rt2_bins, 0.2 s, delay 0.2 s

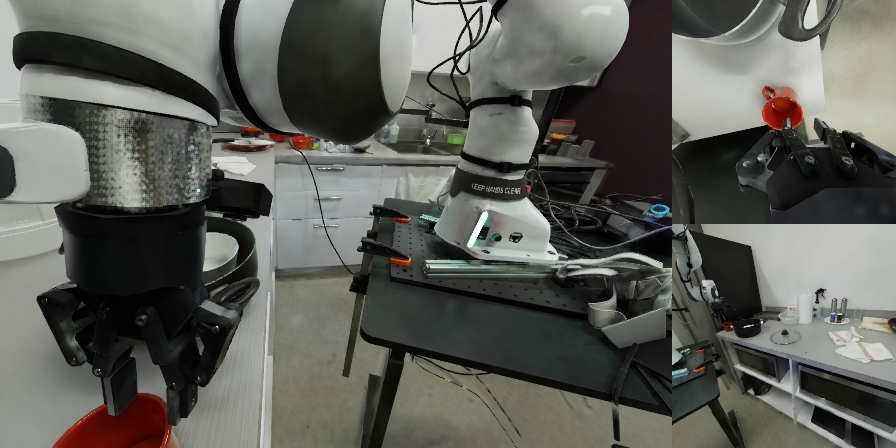R 332 466 129, 1 21 -98, -99 -12 -4, 40. Camera 178 559 360, 17 -88 -45, -97 -23 7

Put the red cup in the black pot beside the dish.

0 126 130 118 128 128 128 133
